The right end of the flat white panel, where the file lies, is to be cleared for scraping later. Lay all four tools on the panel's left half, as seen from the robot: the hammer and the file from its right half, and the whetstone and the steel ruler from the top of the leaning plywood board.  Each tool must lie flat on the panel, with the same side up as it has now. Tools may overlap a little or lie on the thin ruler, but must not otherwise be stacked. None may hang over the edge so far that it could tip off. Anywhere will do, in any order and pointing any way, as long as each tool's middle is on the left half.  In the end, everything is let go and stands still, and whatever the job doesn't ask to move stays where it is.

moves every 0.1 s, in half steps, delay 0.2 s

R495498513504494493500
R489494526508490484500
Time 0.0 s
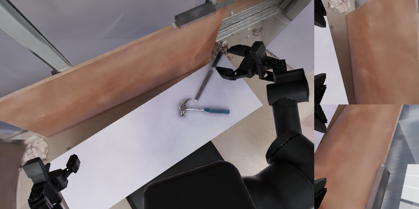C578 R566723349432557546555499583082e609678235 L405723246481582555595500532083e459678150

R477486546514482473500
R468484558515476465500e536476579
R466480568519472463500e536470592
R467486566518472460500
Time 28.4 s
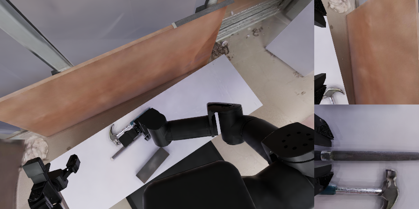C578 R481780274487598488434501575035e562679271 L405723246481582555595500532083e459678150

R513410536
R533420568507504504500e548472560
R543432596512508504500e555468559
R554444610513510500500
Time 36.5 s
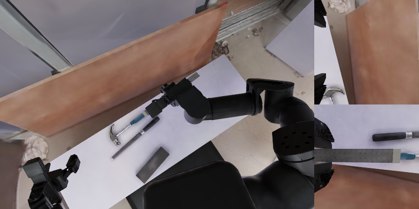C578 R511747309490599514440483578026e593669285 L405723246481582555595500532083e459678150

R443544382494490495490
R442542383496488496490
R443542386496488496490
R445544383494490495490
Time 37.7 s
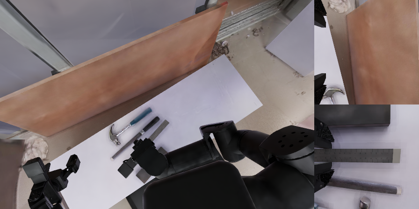C578 R483776255494600504427493568026e560684256 L405723246481582555595500532083e459678150

R502514501
R501504498
hold
hold
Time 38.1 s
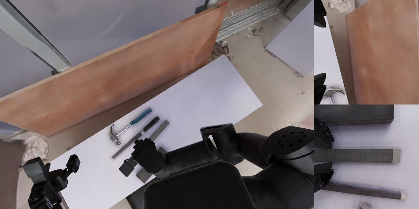C578 R484781255494600504427493568026e559684254 L405723246481582555595500532083e459678150

R500500500501500498516
R500500500501500498516
R500500500500500500513
R499498502500500500507
R499478502
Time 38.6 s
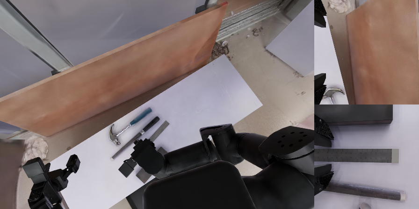C578 R484781255495600504427493568036e558684254 L405723246481582555595500532083e459678150

R499458502
R506434510
R518418514e528490559
R545422532494498508500e572488575
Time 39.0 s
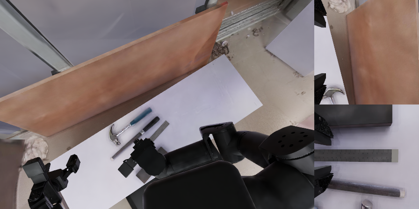C578 R485775255496600504427494568040e561683257 L405723246481582555595500532083e459678150

R564432546488496514500
R585446559487500513500
R583448553486498515500
R584452556487498516500
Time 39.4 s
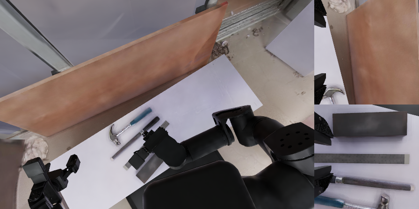C578 R497762263491600499427494568040e577680270 L405723246481582555595500532083e459678150

R586454557488500514500
R572458548490500511500
R559464543493500510500
R542474532495500509500
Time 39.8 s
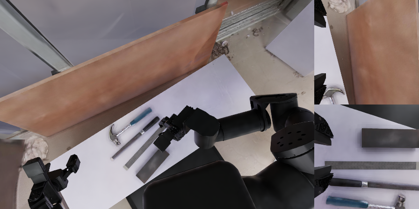C578 R515753273482598489427494568040e603671277 L405723246481582555595500532083e459678150

R533482528497500505500
R514490512
R504496506
hold
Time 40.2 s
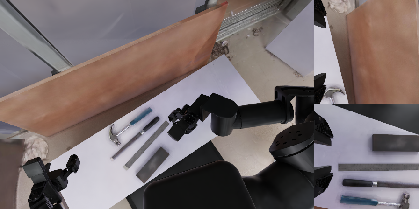C578 R523749279478596485427493568040e615662279 L405723246481582555595500532083e459678150

hold
hold
hold
hold
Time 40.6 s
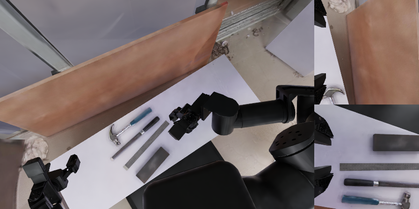C578 R524749280478596485427493568040e616662279 L405723246481582555595500532083e459678150

hold
hold
hold
hold
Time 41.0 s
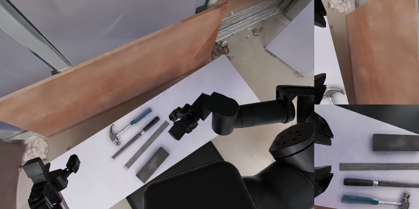C578 R523749280477596485427493568040e616662279 L405723246481582555595500532083e459678150

hold
hold
hold
hold
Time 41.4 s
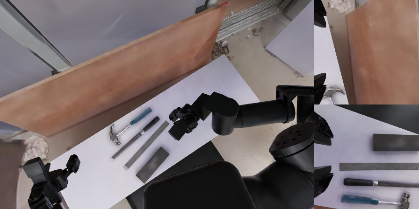C578 R523749280477596485427493568040e616662279 L405723246481582555595500532083e459678150

done
